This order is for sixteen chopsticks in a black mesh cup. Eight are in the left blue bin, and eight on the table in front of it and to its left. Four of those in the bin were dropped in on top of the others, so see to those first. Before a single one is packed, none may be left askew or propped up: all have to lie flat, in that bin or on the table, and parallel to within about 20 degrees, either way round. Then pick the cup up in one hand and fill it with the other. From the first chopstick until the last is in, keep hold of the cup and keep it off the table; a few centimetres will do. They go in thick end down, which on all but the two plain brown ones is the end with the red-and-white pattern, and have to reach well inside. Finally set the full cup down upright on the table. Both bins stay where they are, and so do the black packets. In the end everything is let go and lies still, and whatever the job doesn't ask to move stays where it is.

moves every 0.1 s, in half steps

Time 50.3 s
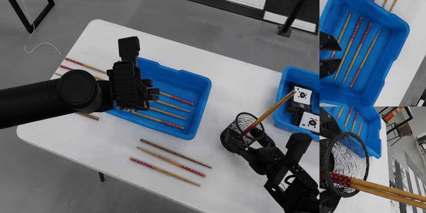C562 R565687327466541585591536520086e575653189 L495675346516591539597479509017e406609290

L368526534481456498500
L367526537481456498500
L363526539482454500500
L365526539484454499500
L365526539483454497500
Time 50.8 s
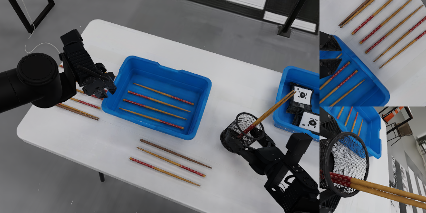C562 R565687327466541585591536520086e575653189 L461682355505596526585482550017e396602283

L363526537481454498500
L363524537482454500500e489500488
L365526537482454500500e499512494
L368530534481452498500
L397538527481450498500
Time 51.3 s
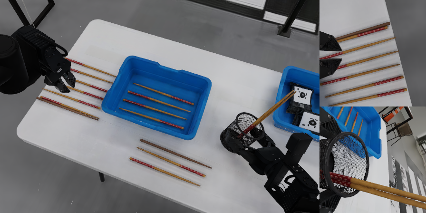C562 R565687327466541585591536520086e575653189 L427690364499600509556493583017e395602282

L425544521481450496500
L470536512487466494500
L487522509492478500500
L501508504496490499500
hold
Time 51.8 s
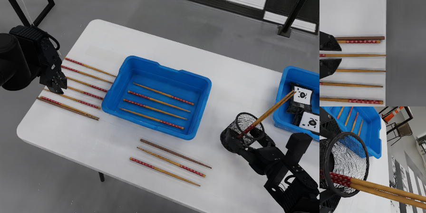C562 R565687327466541585591536520086e575653189 L421697366500600499535501594017e401608286

hold
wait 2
L500514502
L500532502
L504544499
L504548497
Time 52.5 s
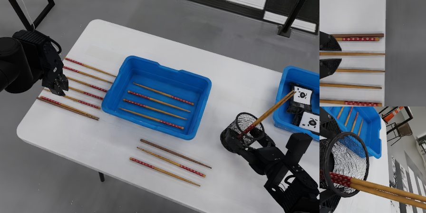C562 R565687327466541585591536520086e575653189 L421701367500600500535500594017e403610287

L501540496
L501534496
L499524496
L501516496
L500508498500500500484e505514495
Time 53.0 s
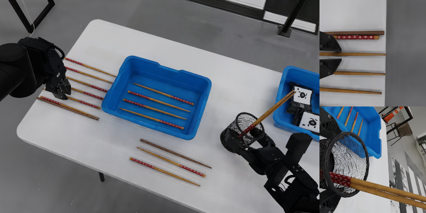C562 R565687327466541585591536520086e575653189 L421708367500600500535500594013e406613288

L502506498500500500484e505514495
L503504495500500500491
L501504496498500500495
L501504496498500500495
L501504496500500500495
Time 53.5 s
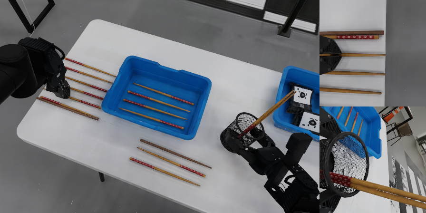C562 R565687327466541585591536520086e575653189 L421708367500600500535500594006e407614287

L502504498
L502504498
L502502498
L502502498
L500480498
L500458498500504500495
L495410505504506501495
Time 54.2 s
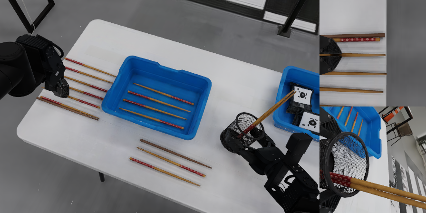C562 R565687327466541585591536520086e575653189 L421702365500600499537501593006e403611286

L493376507506506501495
L496360511508508500495
L500358508508510500495
L541376500516520501495
L576398491523528502495
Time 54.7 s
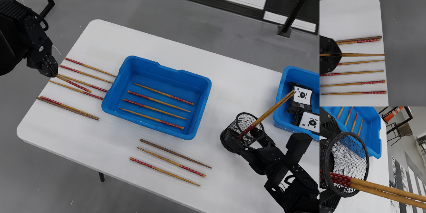C562 R565687327466541585591536520086e575653189 L425670365499600508547493588006e393598282

L613434472523536502495e480480480
L622458468525540503495
L631470462525542503495
L629468462523540504495
L631468464523540502495
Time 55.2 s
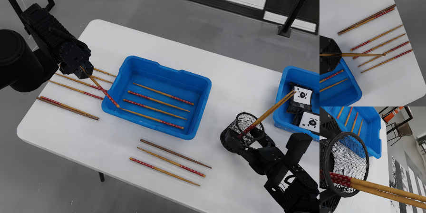C562 R565687327466541585591536520086e575653189 L456660357502595530575479563006e392598280

L635466463525540501495
L633464463525540503495
L635466461525540501495
L633466463525540501495
L633464463525542501496
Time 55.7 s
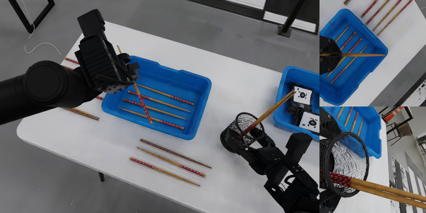C562 R565687327466541585591536520086e575653189 L486653350511588547591472531005e400608285

L635464463525542501496e559522539
L631464464525540503496e565514542
L631462464525540503496
L631462462525540501496
L629464464525540503496
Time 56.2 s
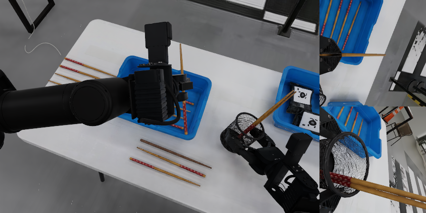C562 R565687327466541585591536520086e575653189 L523644339531575558595473485003e420614296

L630464466525540503496
L630462466525538501500
L628464466525538503500
L630466466525540503500e583470530
L500500500500500500500
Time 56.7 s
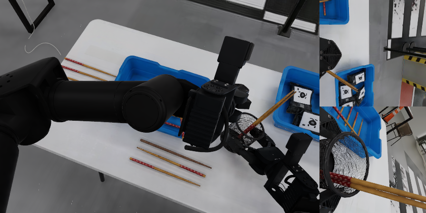C562 R565687327466541585591536520086e575653189 L553637331548565559585481452000e440613303

L500500500500500500500
L524498495506508501500
L526490487504508499500
L499496504
L499496504
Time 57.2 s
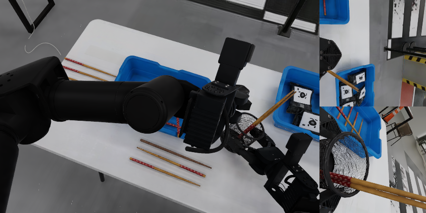C562 R565687327466541585591536520086e575653189 L554637330549564559585482450000e440612303

L498496502
L498496502
hold
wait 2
L489504506491500504517
L478510513482498510517
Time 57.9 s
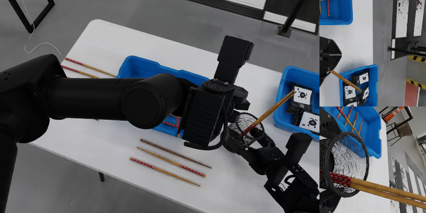C562 R565687327466541585591536520086e575653189 L553639330547569555585482450007e440611304

L451546540471496518514
L429586555462498526505
L412604568459488529500e482466510
L413604564456482527500e502472510
L412608562457466529500
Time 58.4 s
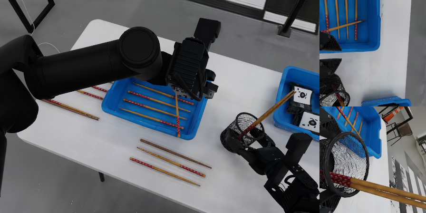C562 R565687327466541585591536520086e575653189 L534662342525593528593486465017e438605306

L414608562457452531500
L433604544460458526500
L444596538464462523500
L467570521476476515500e558490505
L489546508487488509500e544486504
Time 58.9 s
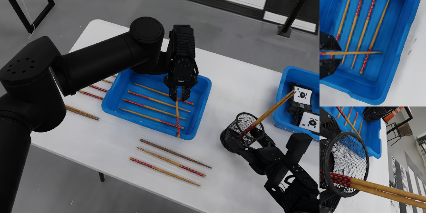C562 R565687327466541585591536520086e575653189 L521684350503600502600498497017e450606306

L493520507495496507500
L500508502
hold
hold
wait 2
L500516498
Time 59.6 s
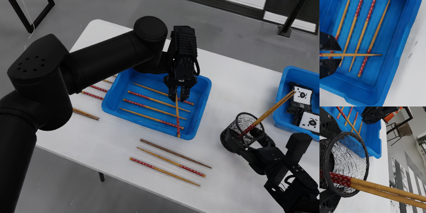C562 R565687327466541585591536520086e575653189 L520686351500600500600500499017e454605306

L500534498
L497548496
L497552495
L497544496
L497536496
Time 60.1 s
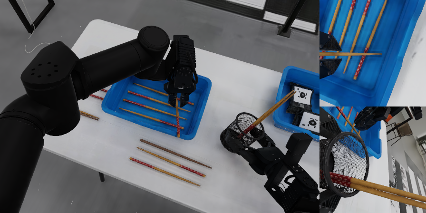C562 R565687327466541585591536520086e575653189 L520696351500600500600500499017e457608305

L497524496
L497516496
L497508496500500500484
L497506496500500500484e496492503
L498504498500500500491e498492502
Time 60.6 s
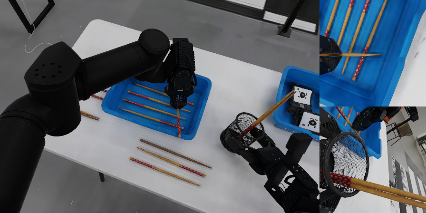C562 R565687327466541585591536520086e575653189 L521698351501600500600499499006e458608305

L496504499500500502495
L498504498500500502495
L498504498500500500495
L498504498
L500504498
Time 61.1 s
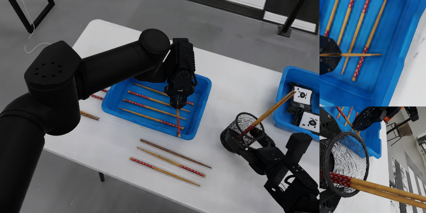C562 R565687327466541585591536520086e575653189 L520698351500600501600500499006e457607305

L500504498
L498504498
L498480498
L500458498500502500495
L505412503504502497495
L507372507507502495495
L508356509509504494495
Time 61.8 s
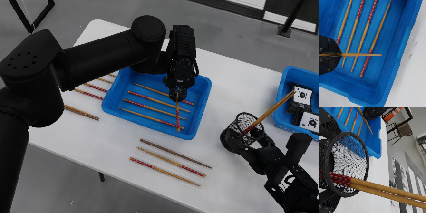C562 R565687327466541585591536520086e575653189 L519681350500600502600500498006e449602307

L509356504507504495495
L535370493522514486495
L558384484535522479495
L580414462544530475495
L593434457551534471495e467480498
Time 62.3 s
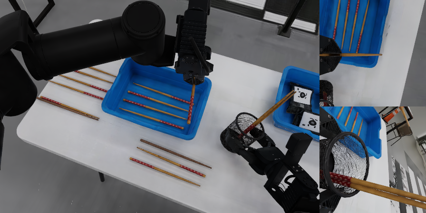C562 R565687327466541585591536520086e575653189 L530655348514596525598490483006e440594309

L593448447552538473495e477490498
L590448450554536475495
L593450445551536471495
L590458441550538474495
L589458444550536474495
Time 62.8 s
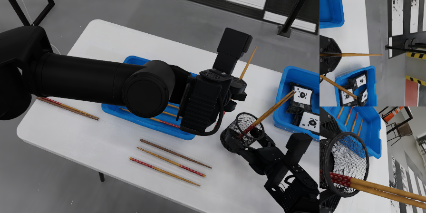C562 R565687327466541585591536520086e575653189 L554640337550566557582485445006e437596308

L592458441550536474495
L599478456548536474495
L604496471548534476495e542558488
L591532504537524482495e546562483
L580556523524518487495
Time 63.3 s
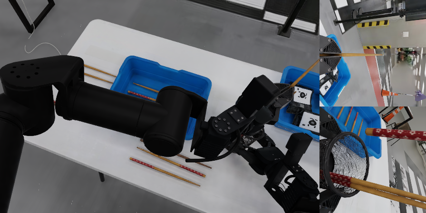C562 R565687327466541585591536520086e575653189 L583635329581520556557501418006e447608305

L551548529517510493495
L529532521509504496495
L513512512
L505504503
hold
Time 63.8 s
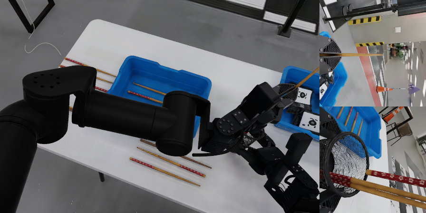C562 R565687327466541585591536520086e575653189 L589641333583515554554505416006e452614303

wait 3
L493520497
L486542493
L475576487
L471588487
L471592487
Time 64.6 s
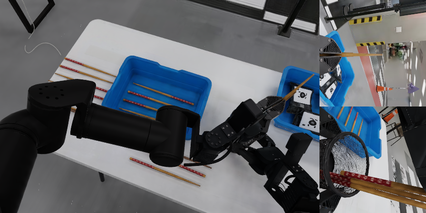C562 R565687327466541585591536520086e575653189 L584654330583514554554505416006e450620300

L473584487
L480560492
L488540492
L495514497498500502514e494514489
L500506498498500502511e493510493
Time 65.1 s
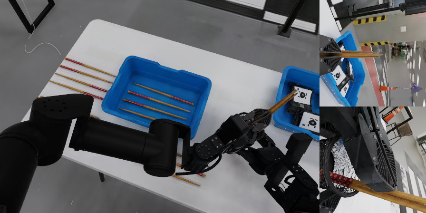C562 R565687327466541585591536520086e575653189 L581666328583516554554505416011e449625296

L498494502500500498508
L500498502
hold
hold
hold
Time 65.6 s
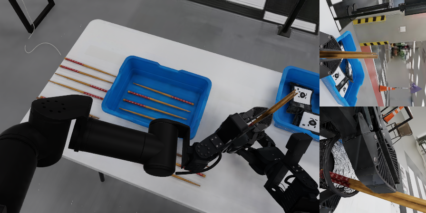C562 R565687327466541585591536520086e575653189 L581666328583515554554505416016e447625296

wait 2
L480496490499502504500
L459494478499502506500
L415498484499508516500
L384506488497516527500
L367508516498514531500
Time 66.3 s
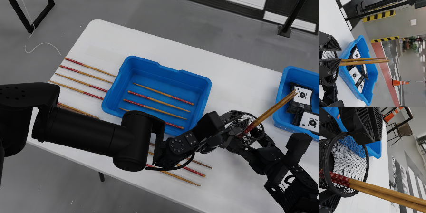C562 R565687327466541585591536520086e575653189 L561667326583529547546510412016e429616298

L370512524498516531500e384430488
L367516530498516531500e391436475
L367512537498514531500
L371510536498516531500
L369514536498516533500
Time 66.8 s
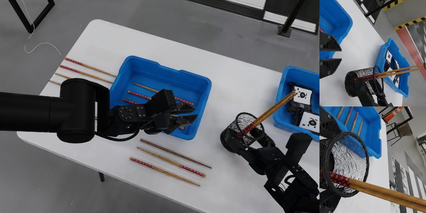C562 R565687327466541585591536520086e575653189 L527673332577555532526518405016e404599292

L367516537498514533500
L368514534498514531500
L368516534498514531500
L365518539498514533500
L365518539498514533500
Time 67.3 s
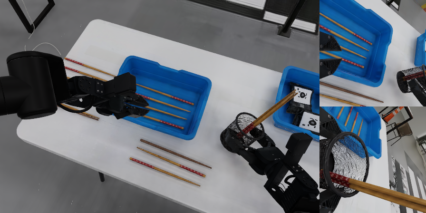C562 R565687327466541585591536520086e575653189 L492679339561577518504520402016e392590283

L365518539496514533500
L365520537496512533500
L367518537498512531500e486502482
L366520533496514531508e491506485
L366524533496514533508
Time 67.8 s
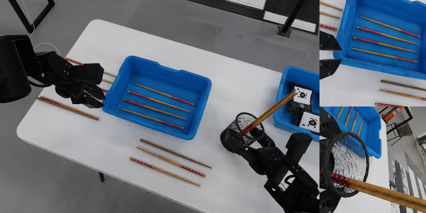C562 R565687327466541585591536520086e575653189 L456685348536593508484514402020e389589279

L366524533496514533505
L368522532496514531500
L387534526496516533500
L407542523497518535500
L453540509495514527500
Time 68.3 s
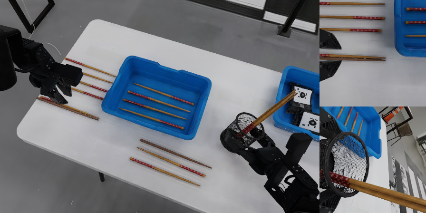C562 R565687327466541585591536520086e575653189 L427692355506600502467504406023e392590282

L482534502496508519500
L499520496498504509500
L499508496
hold
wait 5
L500516498
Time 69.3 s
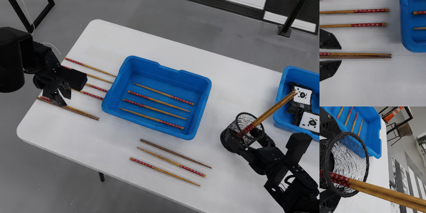C562 R565687327466541585591536520086e575653189 L426696355500600501464501407023e394592285

L502534498
L501546496
L501548496
L499538496
L499530496
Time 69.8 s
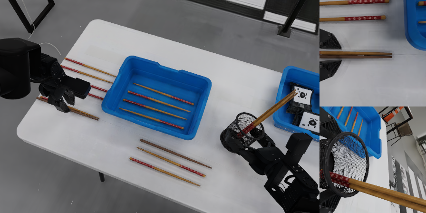C562 R565687327466541585591536520086e575653189 L426706354500600501465501407023e397595287

L500520500
L500514500
L500506502500502500477
L500502500500502500477
L500500500500500500486
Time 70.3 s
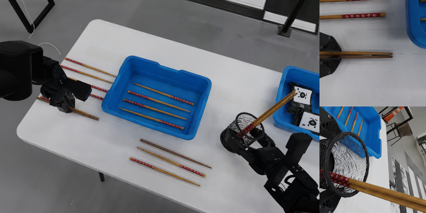C562 R565687327466541585591536520086e575653189 L427709354501600500464501407014e397596287

L500500500500500500487
L500500502500500500487
hold
L498476500
L496454503
L496406509502498498490
L498370513503496495490
L500352518507496493490
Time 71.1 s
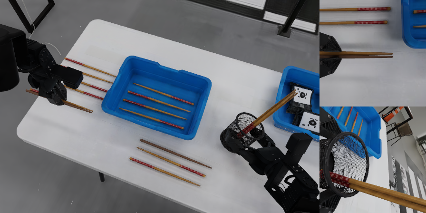C562 R565687327466541585591536520086e575653189 L424693353501600499466499406014e392591283

L505352515505496493490
L550378504506490487490
L597404495508486480490
L626434479506488476490
L634452477506486476490
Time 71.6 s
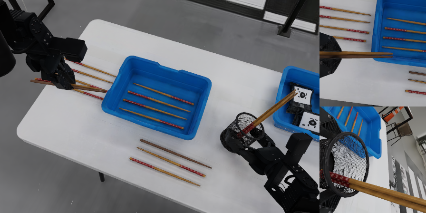C562 R565687327466541585591536520086e575653189 L443665351516599503478507403014e388585278

L638460475504486479490
L642460474504488479490
L640458476506486476490
L638458475506486476490e532520537
L636458475506486478490e541528541
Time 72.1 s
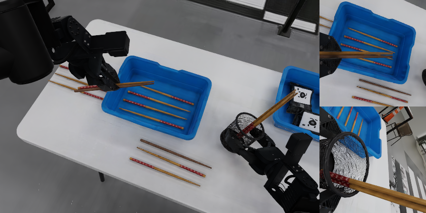C562 R565687327466541585591536520086e575653189 L479656344535593511496513401014e395587287

L639466468504486477490
L639464470504486477490
L637460473504486477490
L637460473504486477490
L636460475504484477490
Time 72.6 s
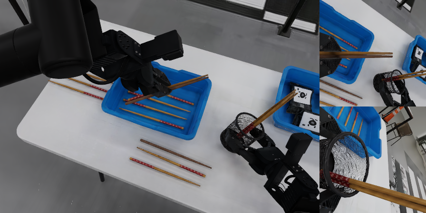C562 R565687327466541585591536520086e575653189 L514647337550584521514516402014e413597298

L637462473501484475490
L637462473501484473490
L635464473501484475490e591534519
L635466471499484476490e581510517
L631466474502484479490
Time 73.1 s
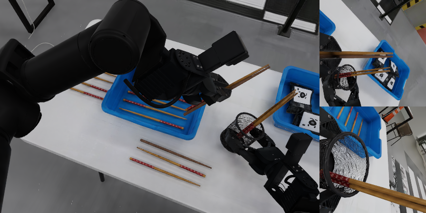C562 R565687327466541585591536520086e575653189 L546639331562572531532514406014e435608304

L635468469502486479490
L639484481503484475490
L638502495503482473490
L615532506500484478490
L596546520500486480490
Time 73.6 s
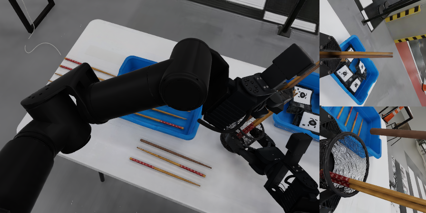C562 R565687327466541585591536520086e575653189 L582637331571553546550508414014e459618300

L559544519500490488490
L534534508499494494490
L516512507
L504506499e499494504
Le497490507
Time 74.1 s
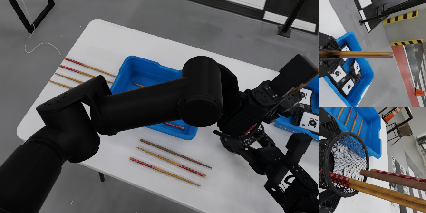C562 R565687327466541585591536520086e575653189 L589643332571551548554505416014e463622297

L499496506
L501496504
L501496504
L500496502
L500496502
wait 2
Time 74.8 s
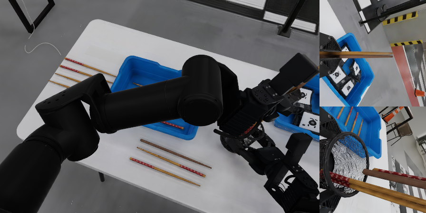C562 R565687327466541585591536520086e575653189 L589642333571550549554505416014e462622298

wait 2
L493522497
L486544493
L476576482
L471588477
L471590477
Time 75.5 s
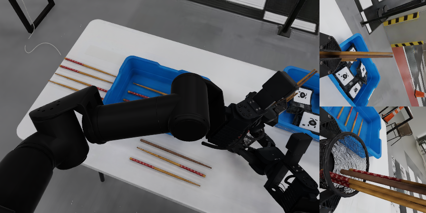C562 R565687327466541585591536520086e575653189 L584655331571550550555505416014e457627295

L473584477
L482558481
L487540486
L496518493498502500514
L497510495498502500509
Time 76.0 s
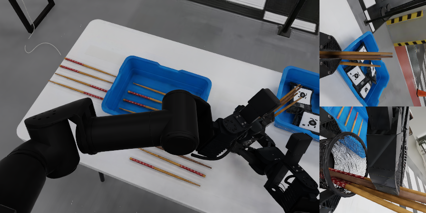C562 R565687327466541585591536520086e575653189 L581665329571550549554505416018e452631292

L499504496500500500507
L499504496
L499504494
L501504494
L501502496
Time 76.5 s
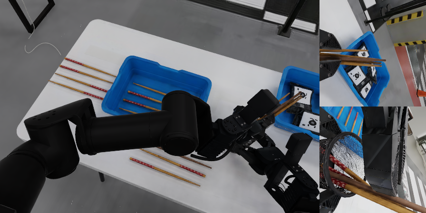C562 R565687327466541585591536520086e575653189 L581666329571550549554505416022e451631292

hold
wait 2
L482490491496496501500
L464480483494492499500
L422480497487478496495
L385492508479464496495
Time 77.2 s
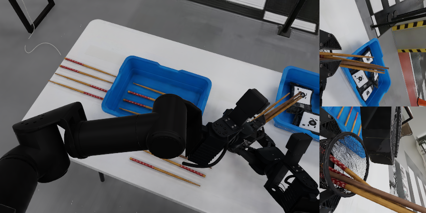C562 R565687327466541585591536520086e575653189 L569663327565554553564498423020e445633289

L371508530475460495500
L375520539473460495500
L369524550473456497500e433518458
L373522548475456495500e437514458
L371524548475456495500
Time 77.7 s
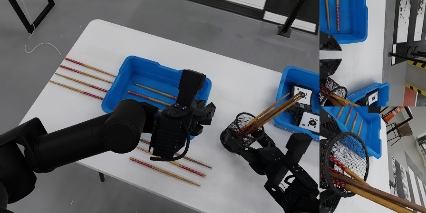C562 R565687327466541585591536520086e575653189 L540668336548564560586481452017e428637281

L369526546473458497500
L371524548473458497500
L371522550475456497500
L369524548475456497500
L367526549475456497500
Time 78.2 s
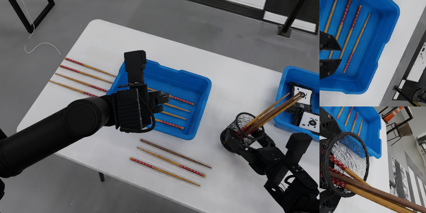C562 R565687327466541585591536520086e575653189 L504675348526579555595470498017e412633275

L365524551475456497500
L367524549475456497500
L365522551475456499500
L367522549473456499500
L367520551475454497500
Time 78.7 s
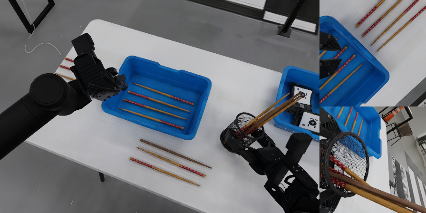C562 R565687327466541585591536520086e575653189 L474681358510590542588473538017e405629273

L367520551475454497500
L367522549475456497500
L370516552477456496500e494464532
L370516552475454497500e504460542
L368518553473454497500
